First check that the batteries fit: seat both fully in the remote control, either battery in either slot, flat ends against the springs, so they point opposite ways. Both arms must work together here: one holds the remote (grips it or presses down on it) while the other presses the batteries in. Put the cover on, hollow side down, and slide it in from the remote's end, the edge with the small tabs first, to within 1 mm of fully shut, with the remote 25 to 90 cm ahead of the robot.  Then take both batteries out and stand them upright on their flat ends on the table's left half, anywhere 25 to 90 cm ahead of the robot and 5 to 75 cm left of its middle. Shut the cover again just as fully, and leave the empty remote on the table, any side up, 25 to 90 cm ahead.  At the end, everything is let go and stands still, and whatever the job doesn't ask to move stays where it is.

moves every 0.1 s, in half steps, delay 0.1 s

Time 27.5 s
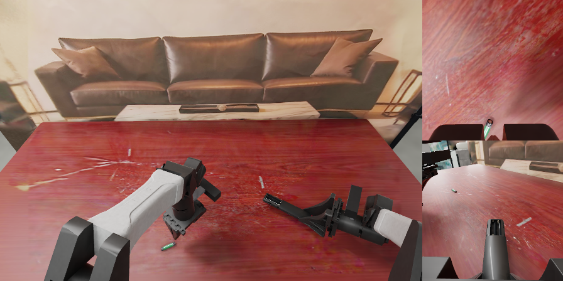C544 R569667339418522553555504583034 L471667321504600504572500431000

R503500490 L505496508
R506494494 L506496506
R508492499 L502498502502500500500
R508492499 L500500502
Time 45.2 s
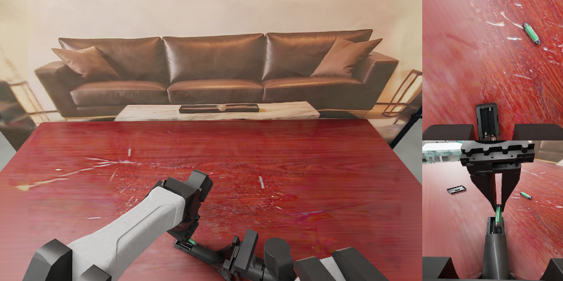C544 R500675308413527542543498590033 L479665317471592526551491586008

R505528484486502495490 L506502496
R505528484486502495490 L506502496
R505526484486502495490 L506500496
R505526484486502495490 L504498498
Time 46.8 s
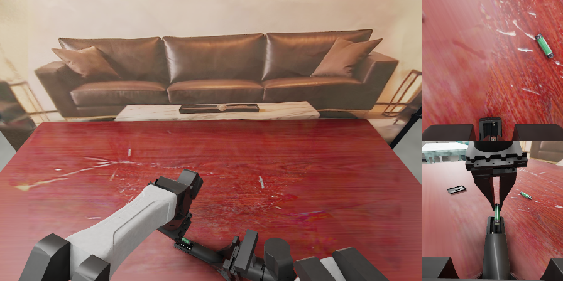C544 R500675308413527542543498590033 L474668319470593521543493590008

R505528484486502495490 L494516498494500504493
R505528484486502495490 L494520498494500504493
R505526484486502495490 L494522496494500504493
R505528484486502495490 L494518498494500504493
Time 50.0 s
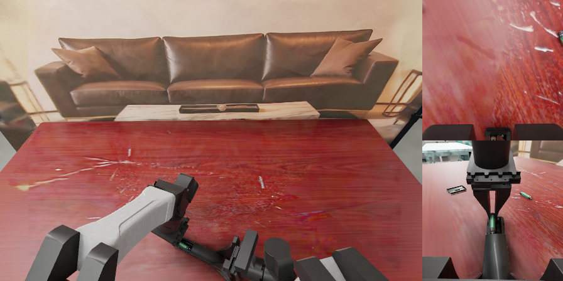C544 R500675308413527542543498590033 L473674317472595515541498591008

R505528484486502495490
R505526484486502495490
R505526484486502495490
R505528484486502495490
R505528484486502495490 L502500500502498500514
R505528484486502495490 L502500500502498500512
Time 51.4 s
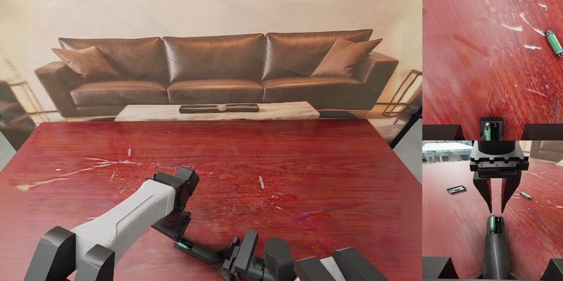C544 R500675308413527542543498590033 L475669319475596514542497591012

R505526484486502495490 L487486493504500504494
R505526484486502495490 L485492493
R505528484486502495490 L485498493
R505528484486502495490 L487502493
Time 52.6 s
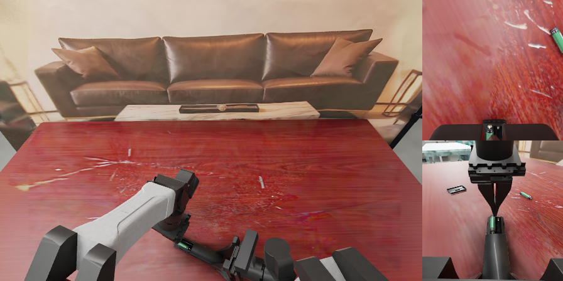C544 R500675308413527542543498590033 L475671318475596514542498591000

R505528484486502495490 L488504499
R505526484486502495490 L488502497
R505526484486502495490 L488502497
R505526484486502495490 L488502497
R505528484486502495490 L488502497
R505528484486502495490 L488504497
R505526484486502495490 L490500497
R505526484486502495490 L492494503
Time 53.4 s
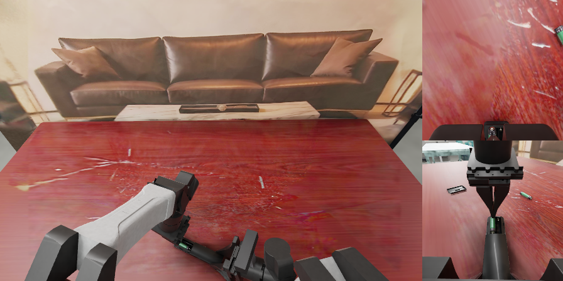C544 R500675308413527542543498590033 L474672317474596513542499591000

R505528484486502495490 L493492508
R505526484486502495490 L494492506
R505526484486502495490 L491468511508500503500
R505528484486502495490 L491444515512500503500
R505528484486502495490 L487472509506500504500
R505526484486502495490 L486502501501500508500
R505526484486502495490 L486514495498500506500
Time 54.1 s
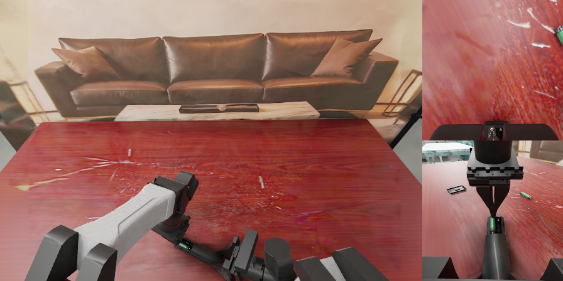C544 R500675308413527542543498590033 L474672317474596513542498591000

R505526484486502495490 L489522491496500506500
R505528484486502495490 L497526484494502504500
R505528484486502495490 L508530479492504503500
R505526484486502495490 L515528463486504501500
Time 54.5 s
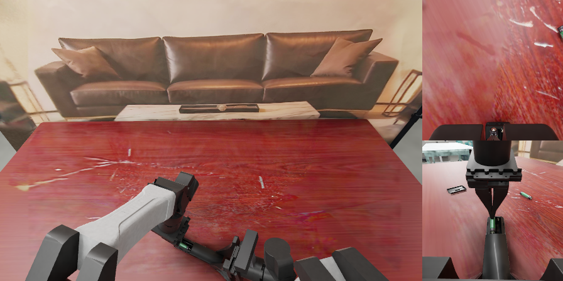C544 R500675308413527542543498590033 L474673317474596513542499591000

R505526484486502495490 L516528449480504498500
R505526484486502495490 L523530442478504498500
R505528484486502495490 L531530436474506494500
R505526484486502495490 L527528440476504496500
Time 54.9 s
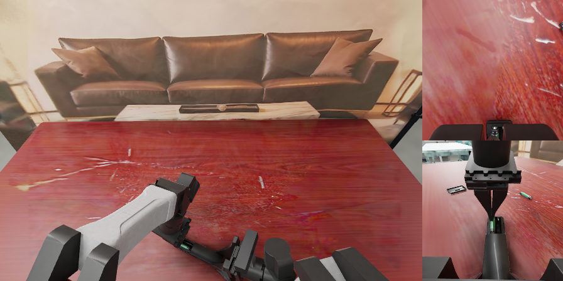C544 R500675308413527542543498590033 L475673315475596512543500590000

R505528484486502495490 L518524449480502498500
R505526484486502495490 L505498486496498500500
R505526484486502495490 L494474524512494501500
R505526484486502495490 L486458529516494503500
R505528484486502495490 L475442534517492507500
R505528484486502495490 L480426531518494505500
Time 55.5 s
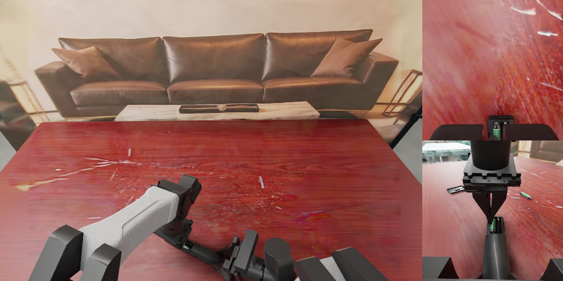C544 R500675308413527542543498590033 L476673315476596512544500590000

R505528484486502495490 L480414525518496505500
R505526484486502495490 L475418536512484501526
R505528484486502495490 L468422548508472499526
R505526484486502495490 L460432571508462495522
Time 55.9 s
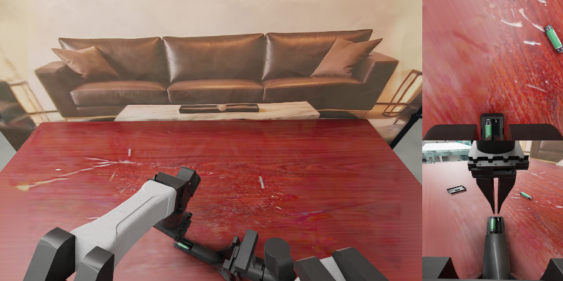C544 R500675308413527542543498590033 L476667319476596516542496591015

R505526484486502495490 L456456575506456494500
R505526484486502495490 L464486551498462496500
R505528484486502495490 L466500546494462496500
R505528484486502495490 L470496552496460494500
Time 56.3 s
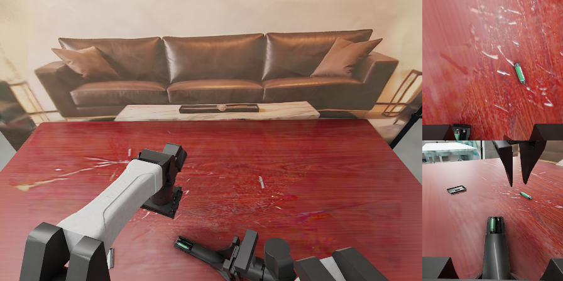C544 R500675308413527542543498590033 L470659333476595519524487596027

R505528484486502495490 L471490558500462494500
R505526484486502495490 L467492564504460494500
R505528484486502495490 L465498561504458494500
R505528484486502495490 L472502546500464496500
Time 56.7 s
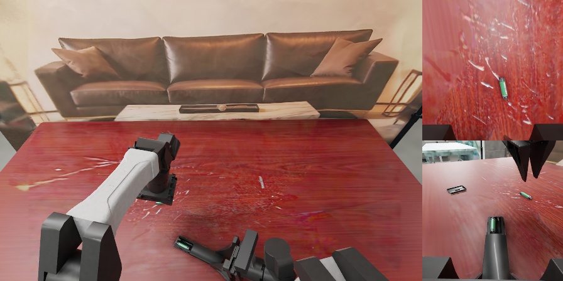C544 R500675308413527542543498590033 L467659345477596518507483598027

R505528484486502495490 L475512540498470496500
R505526484486502495490 L477516532496474498500
R505526484486502495490 L480514523496480498500
R505526484486502495490 L483522509494486500500
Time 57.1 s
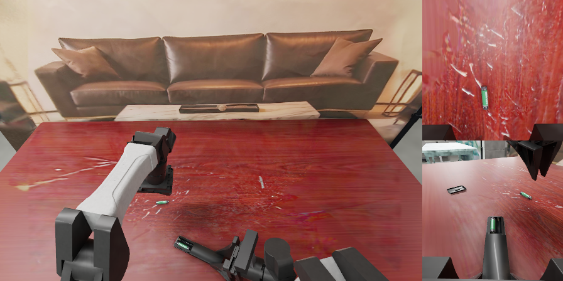C544 R500675308413527542543498590033 L465661354477596518494480598027

R505528484486502495490 L487526493492490499500
R505528484486502495490 L490526493492492501500
R505528484486502495490 L492530493492492501500
R505528484486502495490 L492532493492494501500
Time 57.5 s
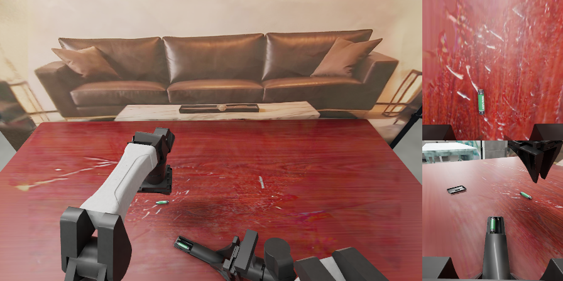C544 R500675308413527542543498590033 L464663356477596517492481598027

R505528484486502495490 L492532493492494501500
R505526484486502495490 L492526493494496502500
R505526484486502495490 L492528493494496502500
R505528484486502495490 L493528491494496502500
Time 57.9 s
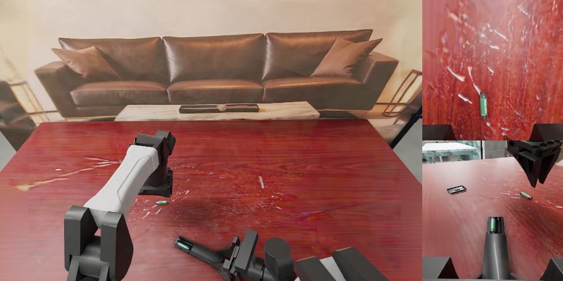C544 R500675308413527542543498590033 L464666355476596514491483598027

R505528484486502495490 L492526495494496502500
R505528484486502495490 L492520497496496502500
R505526484486502495490 L494516500
R505528484486502495490 L494510502
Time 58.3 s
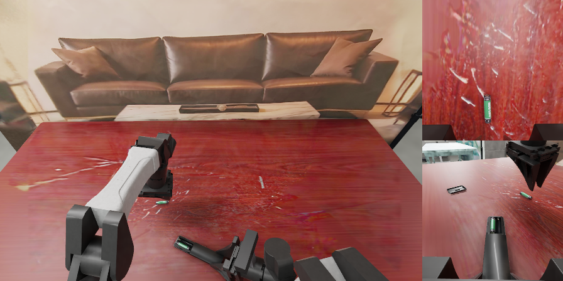C544 R500675308413527542543498590033 L464668354476596512491485599027

R505526484486502495490 L494508502
R505526484486502495490 L494508502
R505528484486502495490 L494508502
R505526484486502495490 L494508502
R505526484486502495490 L494508502
R505528484486502495490 L494508502
R505526484486502495490 L494508502
R505526484486502495490 L494508502
R505528484486502495490 L494508502
R505528484486502495490 L488500501502494500500
R505528484486502495490 L484490503506492498500
R505528484486502495490 L480496500504494500500
R505528484486502495490 L478490500506494500500
R505528484486502495490 L483496507506496500500
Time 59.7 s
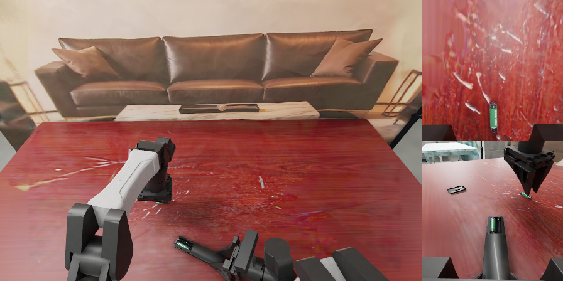C544 R500675308413527542543498590033 L462672352475597509491489599027

R505528484486502495490 L489508507504496500500
R505528484486502495490 L493500510506496500500
R505526484486502495490 L493504510506498500500
R505526484486502495490 L493508508
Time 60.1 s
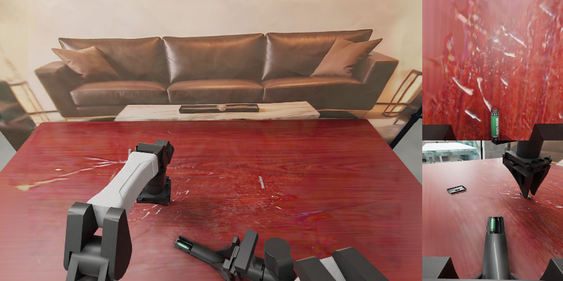C544 R500675308413527542543498590033 L461675352475597508490489599027

R505528484486502495490 L493508508
R505528484486502495490 L493506510
R505526484486502495490 L492512501500496500500
R505526484486502495490 L492518497498496502500
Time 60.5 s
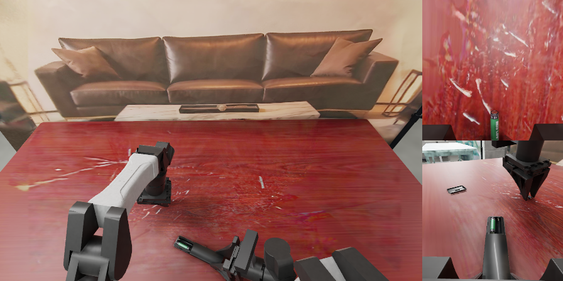C544 R500675308413527542543498590033 L462676352475596509490488599027

R505528484486502495490 L492520495
R505526484486502495490 L492520495
R505526484486502495490 L490520495
R505528484486502495490 L492508499
R505528484486502495490 L494498504502498500500
R505528484486502495490 L494498504502496500474
R505526484486502495490 L494498504502496500474
R505526484486502495490 L492498503502496500487
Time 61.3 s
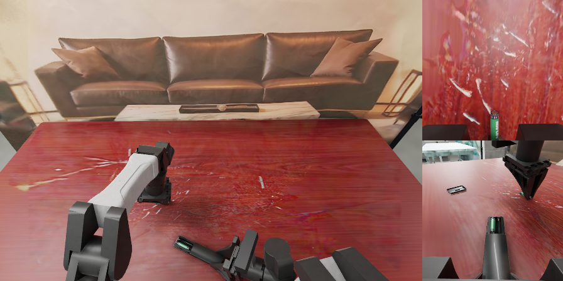C544 R500675308413527542543498590033 L462676352475597509490488599010

R505528484486502495490 L492498503502498500493
R505528484486502495490 L492498503502498500493
R505526484486502495490 L492498503502498500493
R505526484486502495490 L492498503
R505528484486502495490 L492498501
R505528484486502495490 L492498501
R505526484486502495490 L494498502
R505528484486502495490 L494498502
R505528484486502495490 L492498501
R505526484486502495490 L494498502
R505526484486502495490 L492498501
R505528484486502495490 L494498502
R505528484486502495490 L494498502
R505528484486502495490 L492498501
R505526484486502495490 L494498502
R505526484486502495490 L494498502
R505526484486502495490 L506462502506500500493
R505528484486502495490 L516424501508504499493
R505528484486502495490 L524410480504510496493
R505528484486502495490 L525398458500514494493
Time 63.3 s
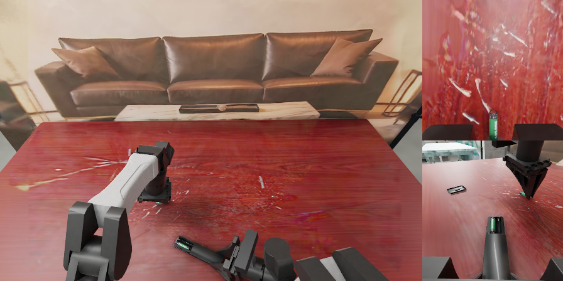C544 R500675308413527542543498590033 L462676353476597509490488599008

R505526484486502495490 L543396441503528486493
R505528484486502495490 L560400428506538480493
R505526484486502495490 L570418421506544476493
R505528484486502495490 L576434430508546475493
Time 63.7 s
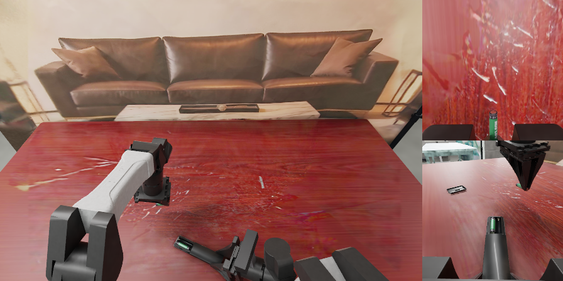C544 R500675308413527542543498590033 L466665342484598509502491600008

R505528484486502495490 L564450451508540479493
R505526484486502495490 L562458451508538479493
R505526484486502495490 L562460447508538479493
R505526484486502495490 L556460448505534482493
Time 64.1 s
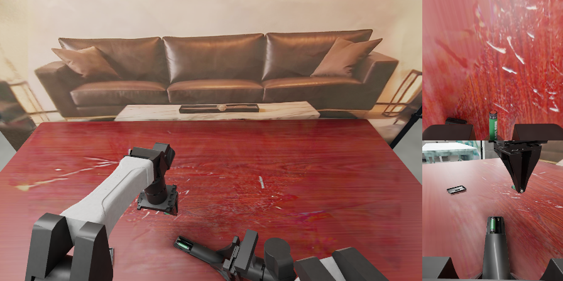C544 R500675308413527542543498590033 L472663333495599509516492598008

R505526484486502495490 L561456445506538480493
R505528484486502495490 L565458443506540478493
R505526484486502495490 L550464448505532482493
R505526484486502495490 L548468452505528484493
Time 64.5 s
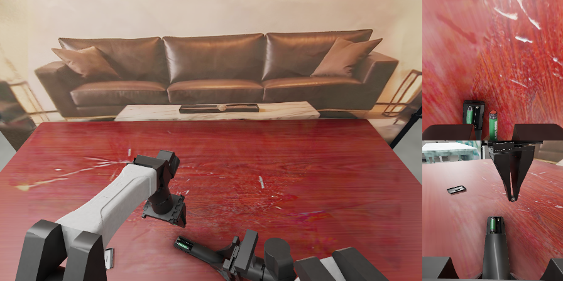C544 R500675308413527542543498590033 L479662323504600505532494595008

R505526484486502495490 L545472457507524487493
R505528484486502495490 L537472469509518489493
R505528484486502495490 L530484480507512492493
R505528484486502495490 L520494496506506494493
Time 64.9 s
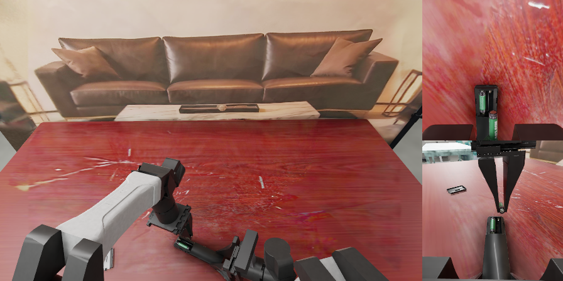C544 R500675308413527542543498590033 L484663316510600502540495591008

R505526484486502495490 L514504499506504496493
R505528484486502495490 L512508497504502498493
R505526484486502495490 L512504497
R505528484486502495490 L512504499
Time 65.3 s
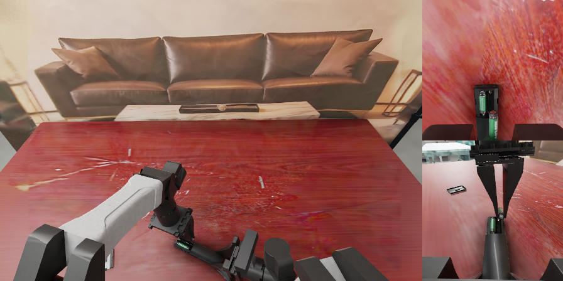C544 R500675308413527542543498590033 L484665316511599502541494591008

R505528484486502495490 L512506501502504500493
R505526484486502495490 L512512497
R505528484486502495490 L512512497
R505528484486502495490 L506512498
